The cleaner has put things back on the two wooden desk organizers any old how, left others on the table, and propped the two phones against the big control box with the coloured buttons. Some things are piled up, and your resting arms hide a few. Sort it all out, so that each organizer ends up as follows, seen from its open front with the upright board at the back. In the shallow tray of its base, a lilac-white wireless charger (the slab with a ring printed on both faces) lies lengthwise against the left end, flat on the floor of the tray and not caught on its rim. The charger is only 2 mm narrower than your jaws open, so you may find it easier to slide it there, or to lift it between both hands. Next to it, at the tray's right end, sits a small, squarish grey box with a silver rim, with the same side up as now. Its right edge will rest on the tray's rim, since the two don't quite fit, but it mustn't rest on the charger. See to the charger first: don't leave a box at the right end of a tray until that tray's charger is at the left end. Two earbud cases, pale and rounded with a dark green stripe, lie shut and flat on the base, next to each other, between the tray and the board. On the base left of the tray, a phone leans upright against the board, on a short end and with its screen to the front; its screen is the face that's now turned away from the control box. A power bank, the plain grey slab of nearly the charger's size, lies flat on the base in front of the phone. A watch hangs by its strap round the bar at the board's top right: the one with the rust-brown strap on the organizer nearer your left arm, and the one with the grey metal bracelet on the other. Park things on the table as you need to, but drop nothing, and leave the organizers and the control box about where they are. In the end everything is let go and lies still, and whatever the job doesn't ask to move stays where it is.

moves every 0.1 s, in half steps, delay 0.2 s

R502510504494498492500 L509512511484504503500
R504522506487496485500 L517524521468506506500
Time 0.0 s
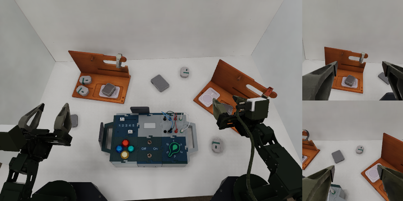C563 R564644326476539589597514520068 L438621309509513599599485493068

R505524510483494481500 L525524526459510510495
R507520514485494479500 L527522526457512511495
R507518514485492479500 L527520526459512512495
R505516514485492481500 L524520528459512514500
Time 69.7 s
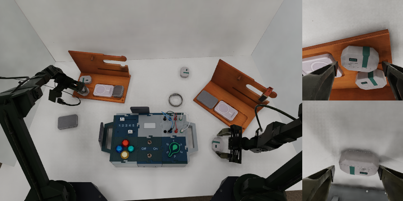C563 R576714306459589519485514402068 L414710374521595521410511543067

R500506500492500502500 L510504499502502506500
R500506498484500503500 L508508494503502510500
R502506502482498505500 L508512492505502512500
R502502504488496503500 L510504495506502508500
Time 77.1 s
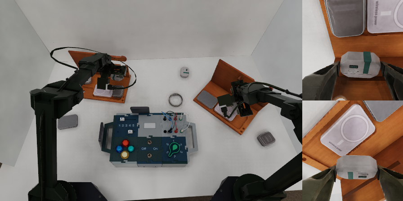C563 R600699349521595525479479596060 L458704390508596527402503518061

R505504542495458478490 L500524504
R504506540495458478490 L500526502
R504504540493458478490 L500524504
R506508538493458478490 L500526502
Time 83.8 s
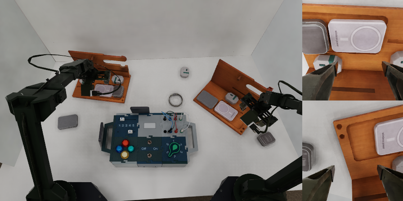C563 R614703333507599510441496581068 L438703381504597526400502507067

R537492446489516513500 L441494516502490502500
R550492433487520517500 L429496518502488502500
R539492452491514511500 L443496515502490502500
R536496464491514511500 L449500513500492502500
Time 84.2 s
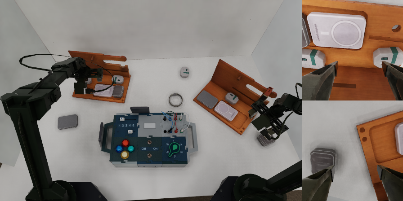C563 R620703323498600503449497586068 L429702384502596527400501502067

R538498474491512509500 L455504513500492500500
R542502472491512509500 L455504511500492500500
R538504476491512509500 L457500511502492502500
R531504480494510508500 L463502510500492502500
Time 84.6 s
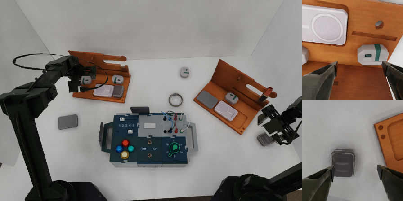C563 R626703316492600497455499589068 L421702386500596527400501497067

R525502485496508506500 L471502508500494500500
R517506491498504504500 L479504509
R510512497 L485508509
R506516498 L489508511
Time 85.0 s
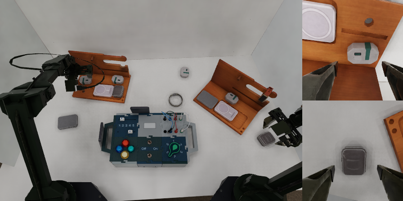C563 R630703312487599494459500591068 L416703387499596527400500494067

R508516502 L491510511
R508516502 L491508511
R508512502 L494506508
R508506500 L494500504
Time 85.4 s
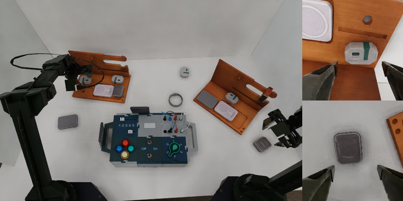C563 R631706312486599493459501591068 L416705389499596527400500494067

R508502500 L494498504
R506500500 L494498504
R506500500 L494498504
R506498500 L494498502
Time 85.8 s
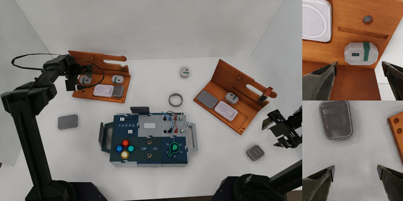C563 R631707312486599493459501591068 L416705389499596527400500494067

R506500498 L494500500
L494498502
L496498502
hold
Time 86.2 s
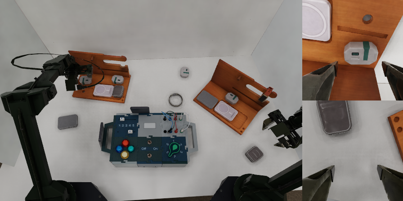C563 R631707312486599494460500592068 L415705389499596527400500494067

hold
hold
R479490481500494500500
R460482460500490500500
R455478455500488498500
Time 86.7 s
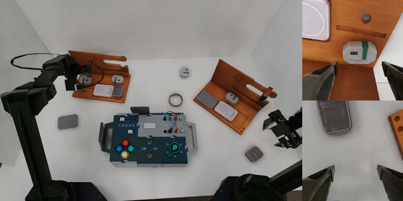C563 R631707312486599494460500592068 L415705389499596527400500493067

R451480451500486498500
R447486451500484500500
R451488453500484500500
R464492466500490500500
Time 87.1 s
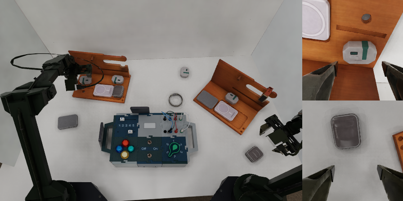C563 R625704305487599493454500589068 L415705389499596527400500493067

R470500472500490498500
R472506474500490500500
R472508474498490500500
R475506478498490500500
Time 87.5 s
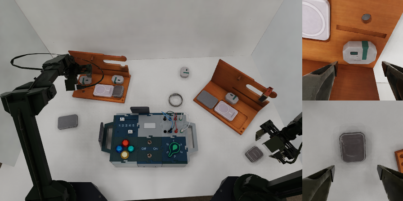C563 R619703299487599493449500586068 L415705389499596527400501493067

R477506483498492500500
R485510487500494500500
R489514491
R491518491
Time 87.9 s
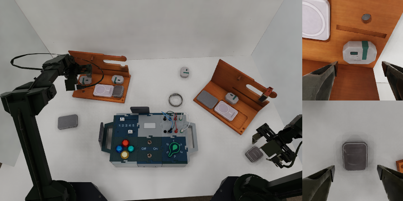C563 R616704296488599492446500584068 L415705389499596527400501493067

R491520491
R489516489
R491510491
R491508491
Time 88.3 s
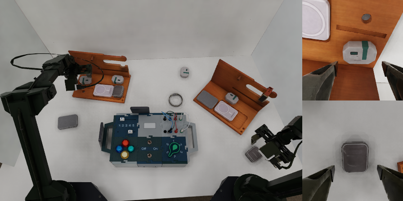C563 R616706296489599493445500584068 L415705389499596527400501493067

R489506491
R491506491
R489506491
R492504494
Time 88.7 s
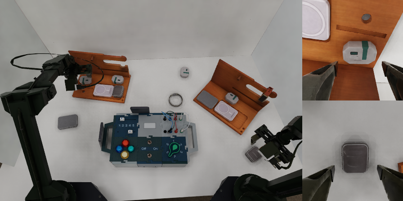C563 R616707296489599493445500584068 L415705389499596527400501493067

R496502496
hold
hold
hold
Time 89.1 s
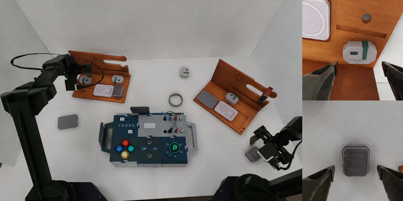C563 R615707295488599492445500583068 L415705389499596527400501493067

R498504500 L500504502502500502500
R498506500498498500500 L500510506504500502500
R498508500 L500516504
R500510500 L502522500
R502508500 L504518496
R502510500 L504510496
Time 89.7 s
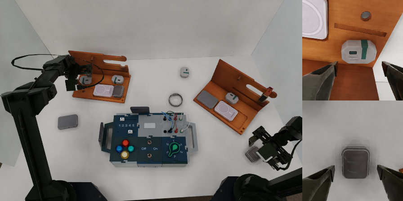C563 R615708295488599491444501583068 L414706390498596529400500493067

R500512500 L504506496
R500514500 L504508496
R500514500 L504508496
R500512498 L504512496
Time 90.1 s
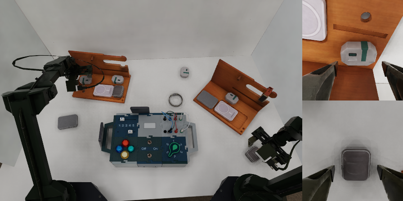C563 R615710295488599491444501583068 L414707391498596529400500493067

R500512500 L504512498
R500512500 L504516498
R500512500 L504516500
R500508500 L504514500
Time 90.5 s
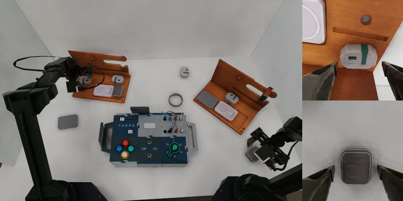C563 R615713295488599491444501583068 L414709390498596529400500493067

R500508500 L506516500
R500508500 L506516498
R500508500 L506514500
R500504500 L506510500
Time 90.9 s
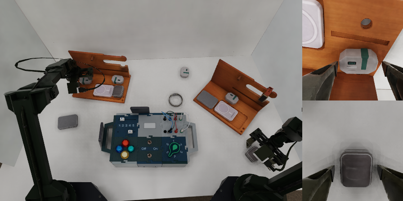C563 R615715295488599491444501583068 L414712390498596529400500492067

L506506500
L506502500
L506500500
L506500500
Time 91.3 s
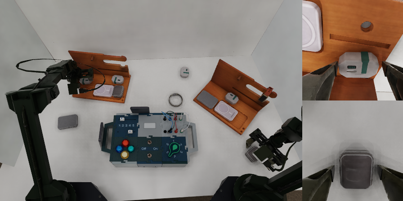C563 R615715295488599491444501583068 L414713390497596529400500492067

L506500500
L506500500
hold
hold
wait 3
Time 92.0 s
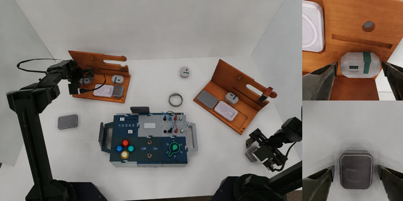C563 R615715295488599491444501583068 L415713390498596529400500493067

R502500500500500502471 L500500500500500500481
R502500500500500502471 L498500500500500500481
R502500500500500500483 L500500500500500500488
R502500500500500500489 L498500500500500500488
R502500502500500500489 L498498502500500500488
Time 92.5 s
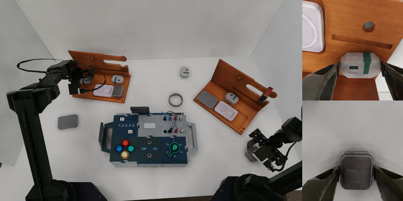C563 R614715295487599491443500582051 L415713390498596529400500493061

R502500502500500500489
R504492504 L500486506502500500490
R508482508502500498490 L499470510504500500490
R502462526504496496490 L506454508
R499444542504492496490 L509438509504504500490
R492448566502488498490 L532442508506508500490
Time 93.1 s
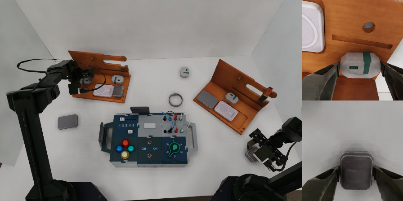C563 R614714295487599490443501582051 L415713390498596528400500493061

R485460579502486498490 L556458501504512500490
R483470585502484498490 L570472498504514500490
R483474585502484498490 L576474497504516500490
R481476585502484500490 L574472496504514500490
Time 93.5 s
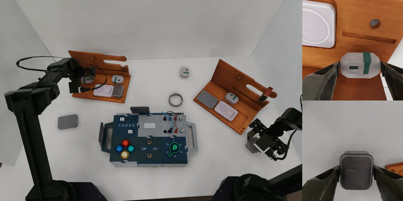C563 R613707304488599490438501579051 L420709389499596528400500497061

R481478585502484500490 L566472494504512500490
R481480585500486500490 L557474513504512500490
R481480583500486500490 L546476529504512500490
R481482577502488500490 L538474540504510498490
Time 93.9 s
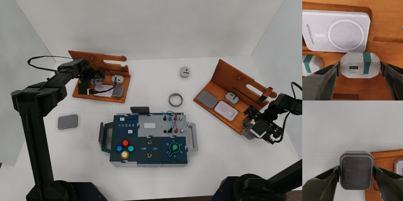C563 R610703318489599489432501573051 L433709387502596527400500506061

R486486561502490500490 L524486534504508500490
R489502543502492500490 L515502523
R494516532 L507510514
R494520526 L503510512
